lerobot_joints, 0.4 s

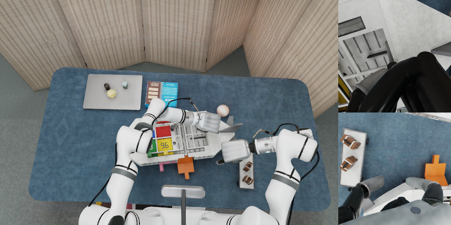R joints 71 -67 -45 -65 -123 98 11, 261 -199 199, -18 6 -98, -15 98 9, 35, tips 2 96 125, -7 128 147, -14 80 85, -30 80 74, -46 82 67. L joints -103 -102 32 -34 100 61 -35, 413 -118 159, -9 0 -100, -13 -99 1, 18, tips 7 98 119, 27 115 142, 22 86 74, 40 82 70, 57 84 61. Camera -16 50 1337, 40 0 -92, 3 -100 1
{"right_j1.pos": 70.8, "right_j2.pos": -67.3, "right_j3.pos": -45.0, "right_j4.pos": -65.0, "right_j5.pos": -122.7, "right_j6.pos": 98.2, "right_j7.pos": 10.5, "right_grip.pos": 36, "right_thumb_x.pos": 2.5, "right_thumb_y.pos": 95.7, "right_thumb_z.pos": 124.9, "right_index_x.pos": -7.5, "right_index_y.pos": 127.6, "right_index_z.pos": 146.6, "right_middle_x.pos": -13.5, "right_middle_y.pos": 80.4, "right_middle_z.pos": 85.3, "right_ring_x.pos": -29.9, "right_ring_y.pos": 80.4, "right_ring_z.pos": 74.1, "right_little_x.pos": -46.5, "right_little_y.pos": 82.0, "right_little_z.pos": 66.7, "left_j1.pos": -102.7, "left_j2.pos": -102.0, "left_j3.pos": 31.9, "left_j4.pos": -33.6, "left_j5.pos": 99.6, "left_j6.pos": 61.1, "left_j7.pos": -34.9, "left_grip.pos": 18, "left_thumb_x.pos": 7.1, "left_thumb_y.pos": 98.4, "left_thumb_z.pos": 118.6, "left_index_x.pos": 27.3, "left_index_y.pos": 115.1, "left_index_z.pos": 142.4, "left_middle_x.pos": 21.6, "left_middle_y.pos": 86.2, "left_middle_z.pos": 73.6, "left_ring_x.pos": 40.3, "left_ring_y.pos": 81.8, "left_ring_z.pos": 69.6, "left_little_x.pos": 56.8, "left_little_y.pos": 83.6, "left_little_z.pos": 61.4}

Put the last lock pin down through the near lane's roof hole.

{"right_j1.pos": 70.8, "right_j2.pos": -67.3, "right_j3.pos": -45.0, "right_j4.pos": -65.0, "right_j5.pos": -122.7, "right_j6.pos": 98.2, "right_j7.pos": 10.5, "right_grip.pos": 41, "right_thumb_x.pos": 2.5, "right_thumb_y.pos": 96.2, "right_thumb_z.pos": 124.3, "right_index_x.pos": -7.5, "right_index_y.pos": 126.7, "right_index_z.pos": 146.4, "right_middle_x.pos": -13.5, "right_middle_y.pos": 80.4, "right_middle_z.pos": 85.3, "right_ring_x.pos": -29.9, "right_ring_y.pos": 80.4, "right_ring_z.pos": 74.1, "right_little_x.pos": -46.5, "right_little_y.pos": 82.0, "right_little_z.pos": 66.7, "left_j1.pos": -110.0, "left_j2.pos": -89.6, "left_j3.pos": 32.2, "left_j4.pos": -46.3, "left_j5.pos": 99.9, "left_j6.pos": 62.2, "left_j7.pos": -36.9, "left_grip.pos": 0, "left_thumb_x.pos": 7.1, "left_thumb_y.pos": 98.4, "left_thumb_z.pos": 118.6, "left_index_x.pos": 27.3, "left_index_y.pos": 115.1, "left_index_z.pos": 142.4, "left_middle_x.pos": 21.6, "left_middle_y.pos": 86.2, "left_middle_z.pos": 73.6, "left_ring_x.pos": 40.4, "left_ring_y.pos": 81.7, "left_ring_z.pos": 69.7, "left_little_x.pos": 56.8, "left_little_y.pos": 83.6, "left_little_z.pos": 61.5}
